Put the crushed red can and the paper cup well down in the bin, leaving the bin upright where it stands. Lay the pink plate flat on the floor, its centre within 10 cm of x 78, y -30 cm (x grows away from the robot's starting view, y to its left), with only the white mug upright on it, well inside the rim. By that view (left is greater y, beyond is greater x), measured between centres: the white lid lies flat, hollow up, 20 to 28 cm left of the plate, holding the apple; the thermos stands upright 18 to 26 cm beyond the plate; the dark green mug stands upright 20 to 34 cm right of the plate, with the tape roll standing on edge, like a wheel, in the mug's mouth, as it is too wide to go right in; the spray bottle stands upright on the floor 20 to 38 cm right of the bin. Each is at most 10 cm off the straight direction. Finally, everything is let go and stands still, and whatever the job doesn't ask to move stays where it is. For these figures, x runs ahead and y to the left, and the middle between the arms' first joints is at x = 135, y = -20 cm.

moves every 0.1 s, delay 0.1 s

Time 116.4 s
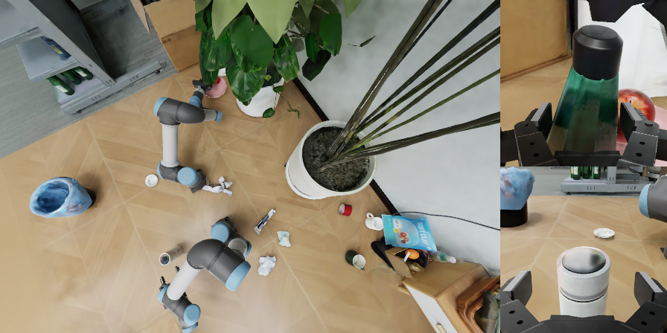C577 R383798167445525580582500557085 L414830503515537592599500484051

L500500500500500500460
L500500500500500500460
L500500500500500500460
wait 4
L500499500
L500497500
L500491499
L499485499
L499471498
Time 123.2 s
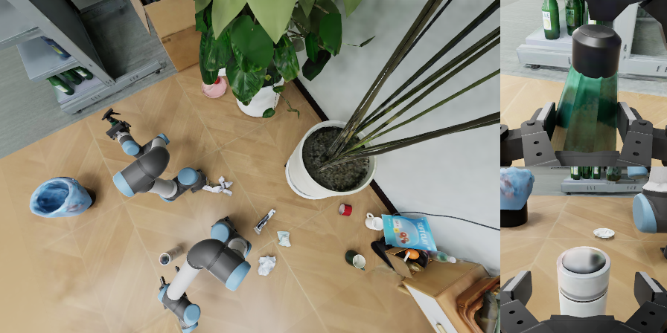C577 R383798167445525580582500557085 L281787380433537564569500572050

L452521361500471500490
L463518383500476499490
L468519366500473499490
L480515401499481499490
L485516385499478499490
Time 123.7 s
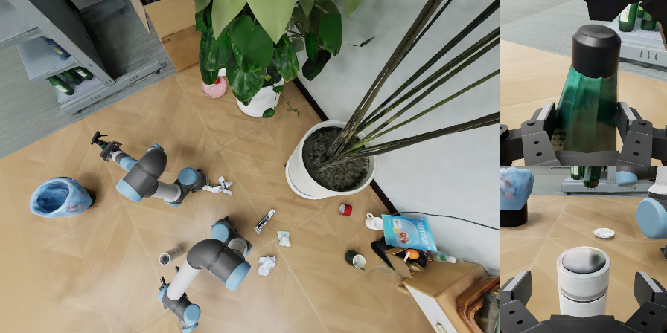C577 R383798167445525580582500557085 L269791344419537545548500588050

L493517373499475500490
L496514397500480500490
L503515389500478500490
L510515390500478500490
L515515390500477499490
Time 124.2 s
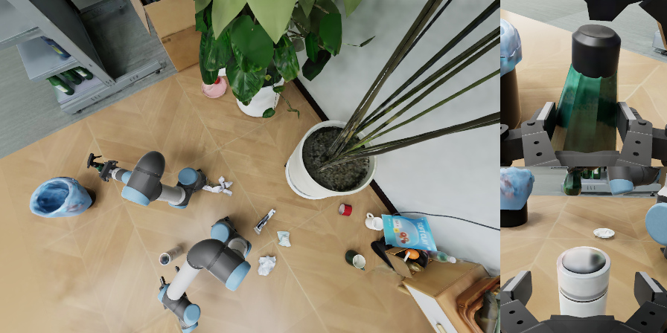C577 R383798167445525580582500557085 L267795314411537527529500596050

L518514398500479499490
L519512414500482499490
L516509437500487499490
L511506459500491500490
L507504477500495500490
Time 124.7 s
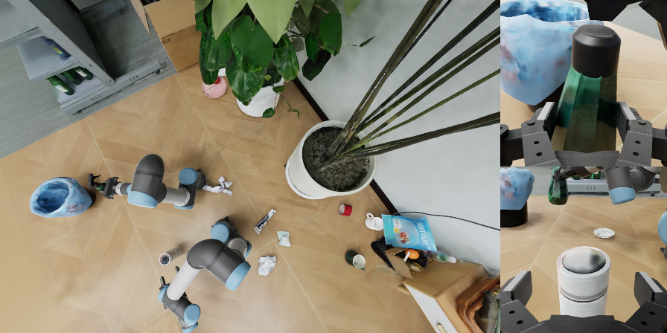C577 R383798167445525580582500557085 L272798285408537508509500600050

L503503488
L501503494
L500503497
L500503498
L500503499
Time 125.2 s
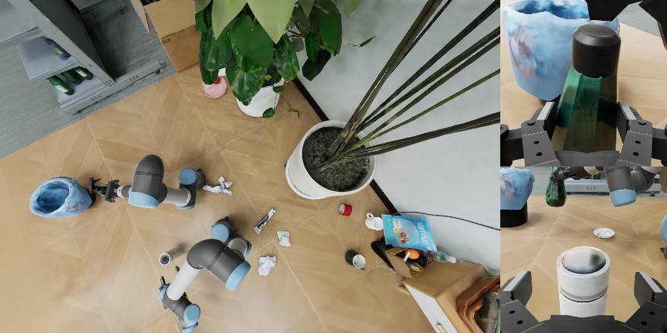C577 R383798167445525580582500557085 L273798282407537506507500600050

L500502499
L500502499
L500502499
L500502500
L500502500
L500502500
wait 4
L494501496500499499490
L479502485500496499490
L457503468500493500490
L433507444500488500490
L413513418500484501490
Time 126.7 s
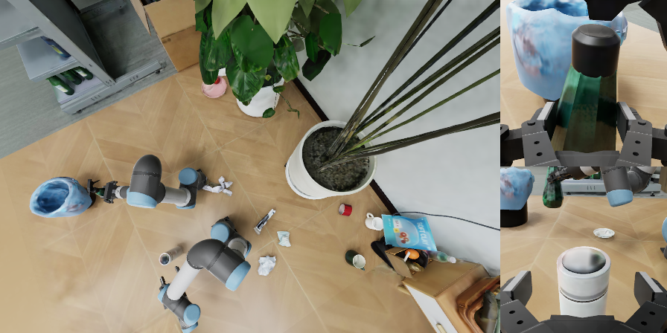C577 R383798167445525580582500557085 L267800277408538503503500600049

L427512429500486501490
L421520408500484501490
L420529389500482500490
L437525407500486500490
L438534390500484500490
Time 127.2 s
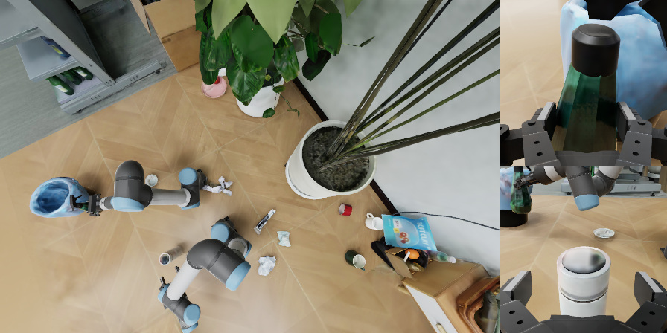C577 R383798167445525580582500557085 L242806251408538487486500599049

L445540380500484500490
L459533403500487500490
L465537398500487501490
L474536406500488501490
L481530421500490501490
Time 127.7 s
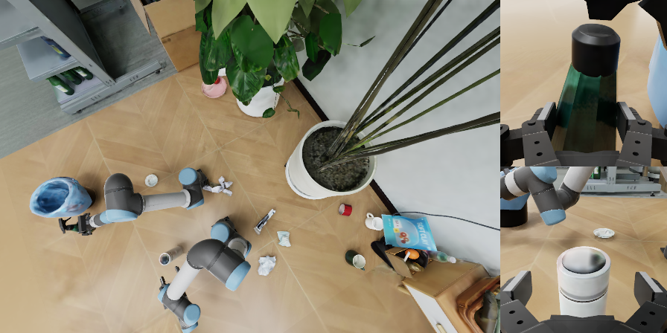C577 R383798167445525580582500557085 L228817221411538474471500596049

L488522443500493500490
L493513464500496500490
L496506480
L498502490
L499500494
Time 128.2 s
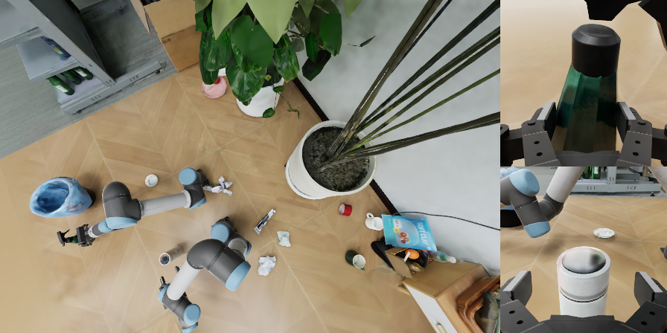C577 R383798167445525580582500557085 L226823207413538469466500594049

L499499497
L499498498
L499498498
L499498498
L499498498
L499498498
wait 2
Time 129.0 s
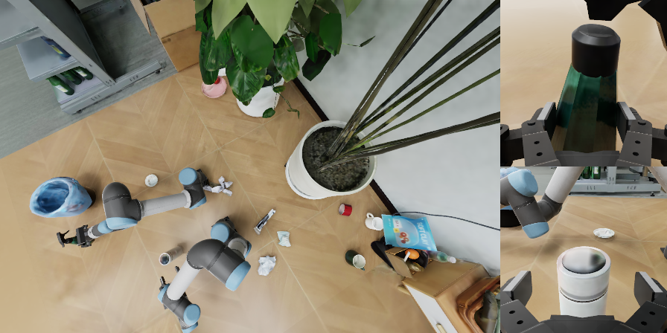C577 R383798167445525580582500557085 L225822207413538469466500594049

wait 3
L500510501
L500526501
L501534501
L501530501
L500521501
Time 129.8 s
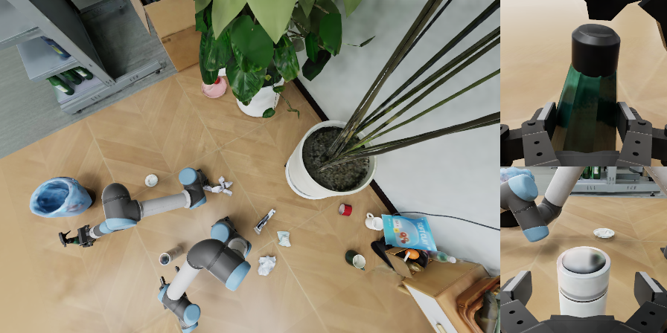C577 R383798167445525580582500557085 L225827206413538469466500594049

L500512501
L500506501
L500502500
hold
hold
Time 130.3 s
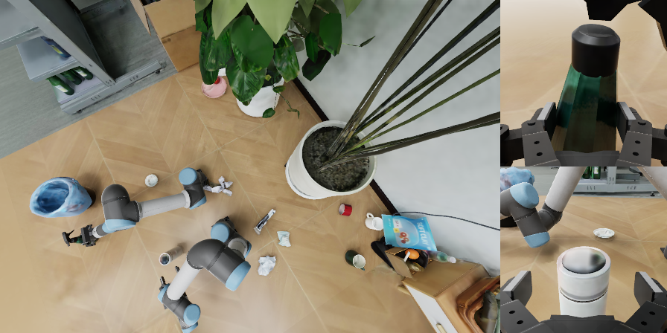C577 R383798167445525580582500557085 L225831206413538469466500594049

L500500501499500500536
L500500501499500500536
L500500501500500500536
L500500501500500500536
L500500501500500500530
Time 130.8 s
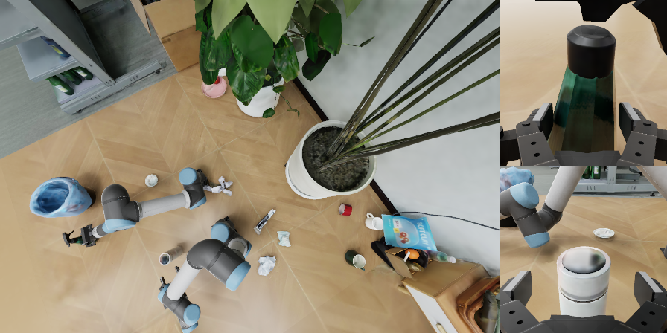C577 R383798167445525580582500557085 L225831206413538468466500594070

L500500501500500500515
hold
hold
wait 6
L514488505
L528475510
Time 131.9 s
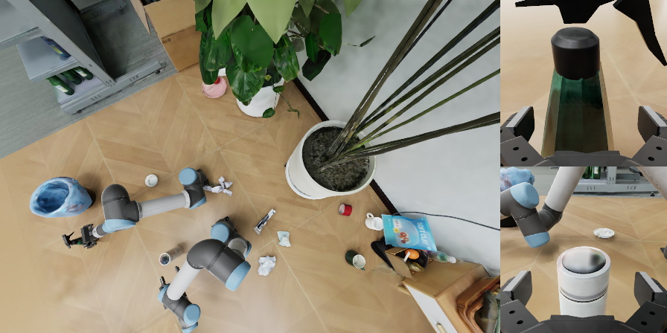C577 R383798167445525580582500557085 L226831207413538468466500594085

L540462515
L549452518
L552446521
L552443523
L545439527500501501500
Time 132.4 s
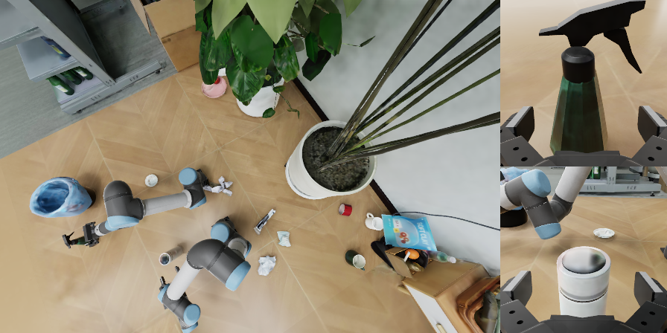C577 R383798167445525580582500557085 L237820211413538468466500594085

L538435530500502501500
L526449524
L516464517
L509479510
L504489505
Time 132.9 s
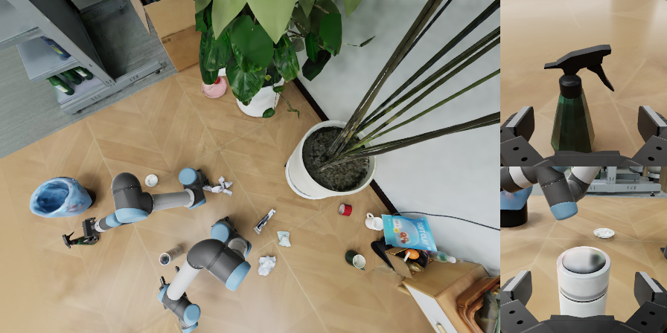C577 R383798167445525580582500557085 L247804219412537470467500595085

L502495502
hold
L499502498
L498504497
L498504497
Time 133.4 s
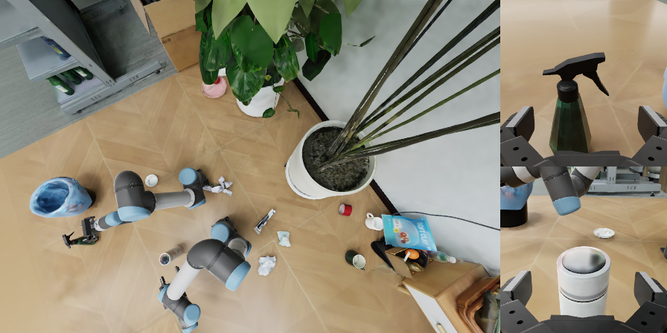C577 R383798167445525580582500557085 L248801220412537470468500595085

L498505497
L498505497
L498505497
L498505497
L498505497
L498505497
L498504497
L498502498
L499501499
hold
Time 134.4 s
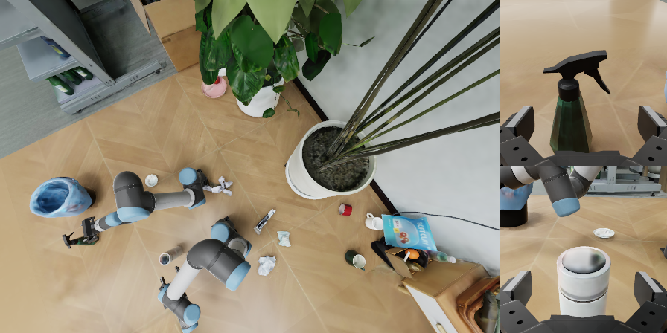C577 R383798167445525580582500557085 L248803219412537470468500595085

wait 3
L500500503500501499500
L499503510501502497500
L497507522501504493500
L497513537502507488500
L498519553503510484500
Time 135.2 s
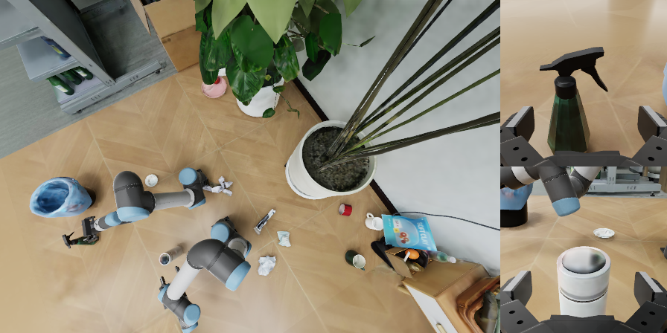C577 R383798167445525580582500557085 L247804222413541472469500595085

L501525567504512479500
L507531580504515475500
L515536591504517471500
L526540599503519468500
L538543604502521466500
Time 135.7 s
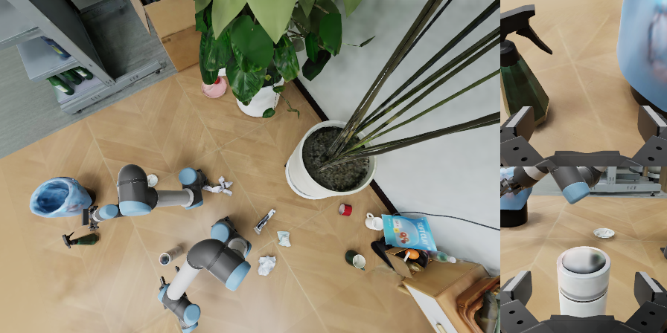C577 R383798167445525580582500557085 L248813244423562486483502599085

L551545606501522464500
L564546604500523463500
L575545599498523462500
L585543591497524462500
L593540581496523463500
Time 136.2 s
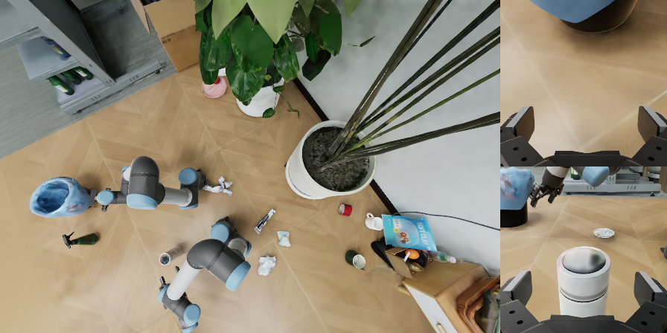C577 R383798167445525580582500557085 L265826275450586501508503600085

L597537569495523465500
L597532558494521467500
L594528546494520470500
L587523536494518473500
L577518526494515477500
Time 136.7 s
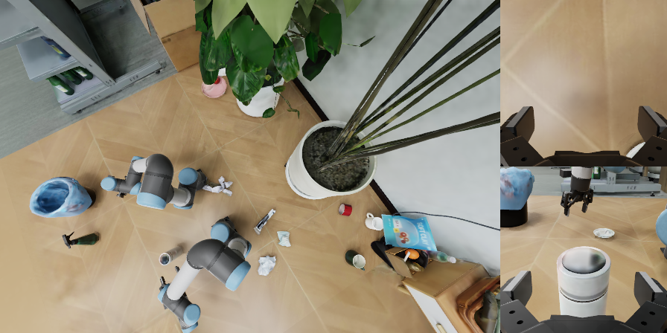C577 R383798167445525580582500557085 L292837294483598503530502595085

L563514518495512481500
L547509512496509486500
L531506507498506491500
L519503504499504495500
L510502502499502498500
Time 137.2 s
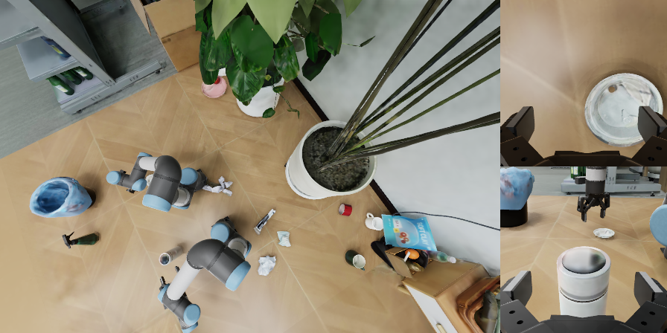C577 R383798167445525580582500557085 L307840298499600500540500592085

L506501501
L504501500
L503501500
L503501500
L502501500
L502500500
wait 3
L503506498500500499460
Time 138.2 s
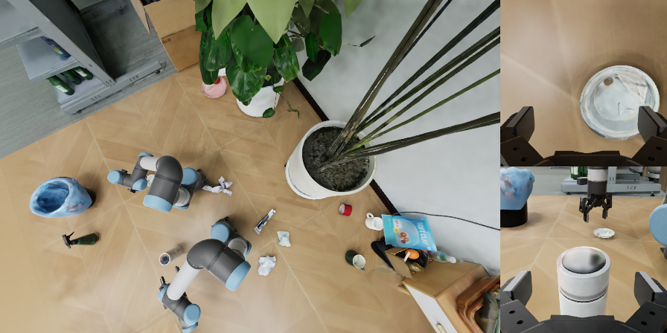C577 R383798167445525580582500557085 L309840298500600500541500591085

L505510497500500499460
L506514495500500499460
L506516495
L506516495500499500460
L506516495500499500472
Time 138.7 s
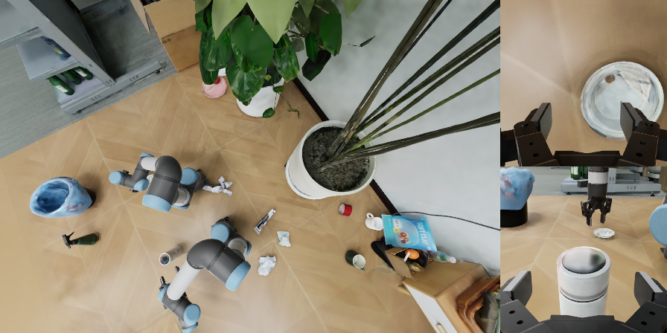C577 R383798167445525580582500557085 L310843297500600500541500591045

L504512496500499500485
L503511497500499500485
L502511498
L501511499
L500511499
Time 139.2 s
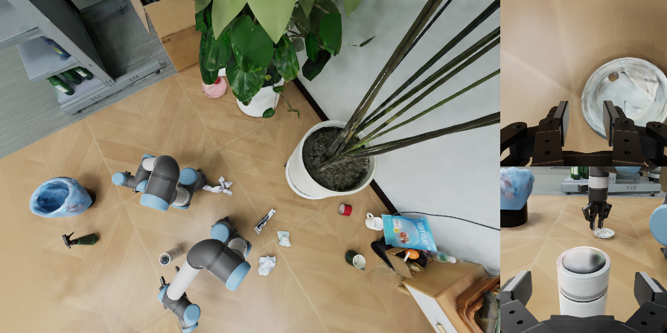C577 R383798167445525580582500557085 L311846297500600500540500592030

L500511499
L500510499
L500509499
L500508499
L500508499
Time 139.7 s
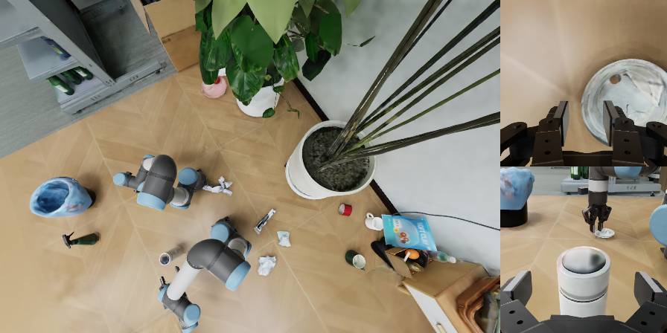C577 R383798167445525580582500557085 L311849297500600500540500592030

L500507499
L501507499
L501506499
L501506499
L500505499
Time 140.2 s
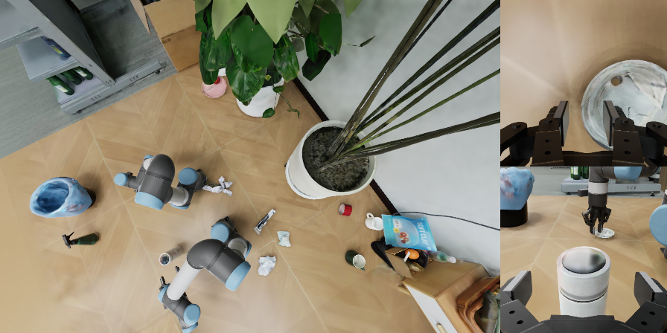C577 R383798167445525580582500557085 L311851297500600500540500592030

L500505499
L500505499
L500505499
L500505499
L500505499
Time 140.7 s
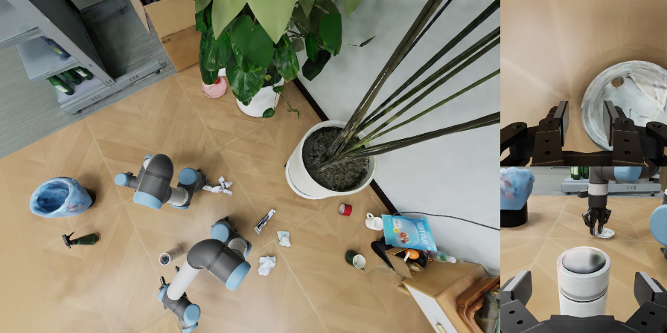C577 R383798167445525580582500557085 L311852297500600500540500592030

L500506499
L500505499
L501504499
L501503499
L501502499
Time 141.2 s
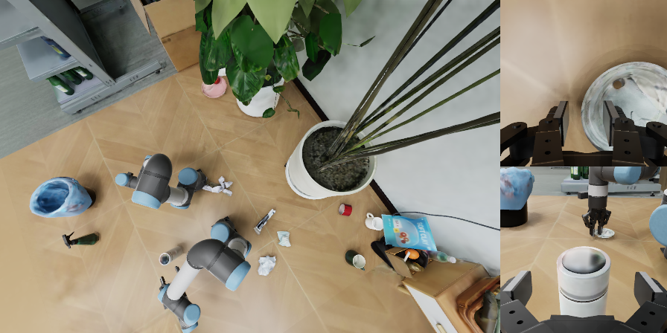C577 R383798167445525580582500557085 L311853297500600500540500592030

hold
hold
L500501499500500500470
L500501500500500500470
L500500500500500500470
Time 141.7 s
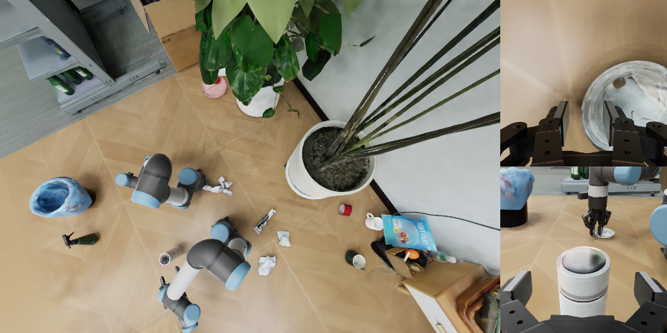C577 R383798167445525580582500557085 L311853296500600500540500592030

hold
L500500500500500500484
L500500500500500500489
L500500500500500500489
L500500500500500500490
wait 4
L500499499
L501498499
L503492496
L505486494500498500490
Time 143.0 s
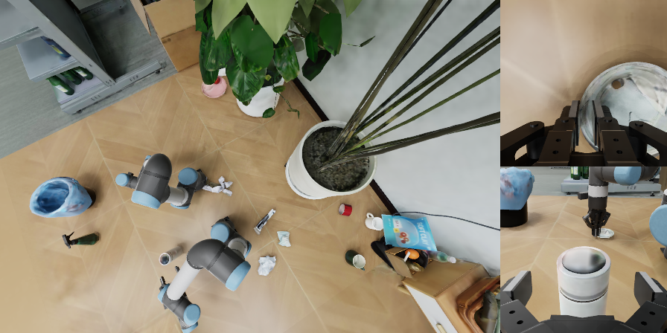C577 R383798167445525580582500557085 L311853296500600500540500592011

L509474488500497500490
L512463483500495500490
L517447476500493500491
L521435470501491500491
L517445475501492500493
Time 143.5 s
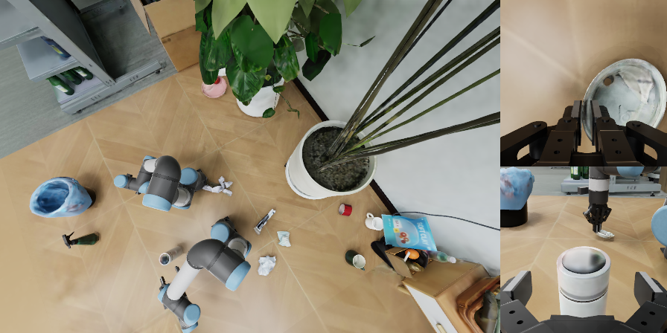C577 R383798167445525580582500557085 L315844291501600499535500594006

L512460482501495501494
L507475490500497501494
L503486495500499501495
L501492498
L499495499
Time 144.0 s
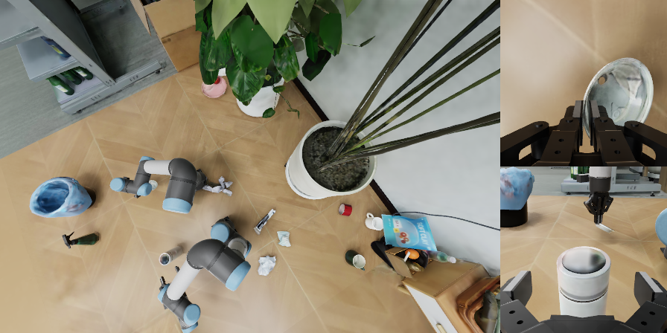C577 R383798167445525580582500557085 L319834287500600500531500595006

L499496500
L498497500
L498497500
L498497500
L498497500
L498497500
L498497500
L498498500
L499499500
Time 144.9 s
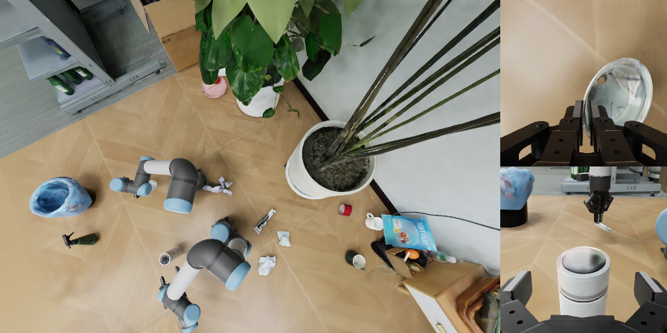C577 R383798167445525580582500557085 L318834287500600500531500595005

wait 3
L498500499501499499495
L493497494503496498495
L484495485505491497495
L474492473509485496495
L463491457513480495495
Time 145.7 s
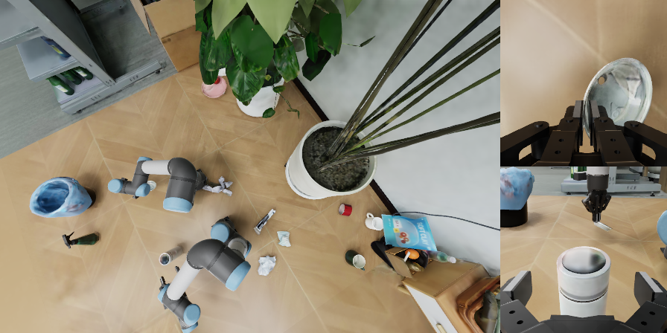C577 R383798167445525580582500557085 L316832284501600503527497596005

L454491438516475495495
L449494418520470496495
L448499396522467498495
L453505374524464500495
L466506397518472501495
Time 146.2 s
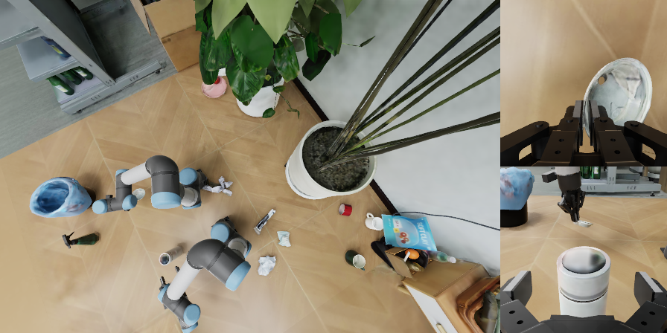C577 R383798167445525580582500557085 L301830262502598522498478598005

L476512384519471503495
L488517374518471504495
L494515399514477504495
L503519388515476505495
L513522386514476506495
